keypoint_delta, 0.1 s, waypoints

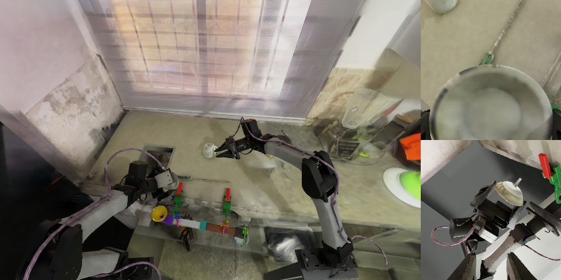R 33 682 491, -94 26 -22, 34 77 -54, 21. L -187 756 384, 55 68 49, 41 29 -87, 81. Camera 875, 0 77 64, 100 0 0

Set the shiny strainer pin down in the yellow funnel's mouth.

R499499498500497498504504493 L466519459467522458451579435
